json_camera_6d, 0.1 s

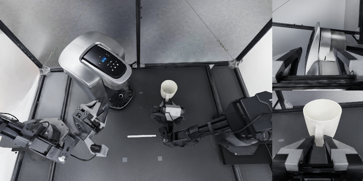R 151 48 774, 8 -72 69, 100 6 -6, 16. L -116 47 583, 55 -75 37, 12 51 85, 59. Camera 841, -2 -44 -90
{"right": {"position": [0.151, 0.048, 0.774], "rotation": [0.000, -0.695, -0.719, 0.997, 0.059, -0.057], "gripper": 0.016}, "left": {"position": [-0.116, 0.047, 0.583], "rotation": [0.826, 0.422, -0.373, 0.125, 0.508, 0.852], "gripper": 0.059}}

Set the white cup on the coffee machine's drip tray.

{"right": {"position": [0.148, 0.050, 0.772], "rotation": [0.008, -0.694, -0.720, 0.998, 0.052, -0.039], "gripper": 0.000}, "left": {"position": [-0.116, 0.047, 0.583], "rotation": [0.826, 0.422, -0.373, 0.125, 0.508, 0.852], "gripper": 0.060}}
